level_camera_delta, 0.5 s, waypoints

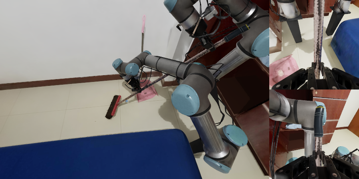R 383 391 503, 77 61 -19, -19 -7 -98, 22. L 44 842 538, 52 84 -16, -19 -7 -98, 22. Camera 1266, 0 84 54, 100 0 0

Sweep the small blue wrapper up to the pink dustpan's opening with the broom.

R509494501500501497478 L520502504499502497478
